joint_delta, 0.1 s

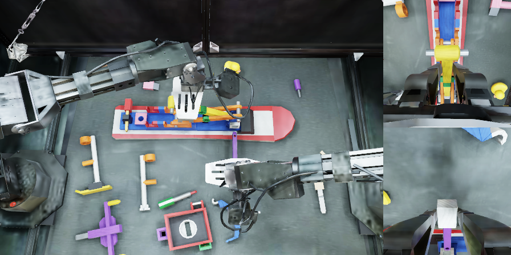R joints 0 14 18 -18 58 -80, 59 -81 50, 27 0 -96, 0 100 0, 23. L joints 24 25 -15 1 81 23, 197 49 126, 0 3 -100, 100 1 0, 15. Camera -127 -7 849, 35 5 -94, 3 -100 -4

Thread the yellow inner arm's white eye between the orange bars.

R500499498500502502477 L504485531490460506485
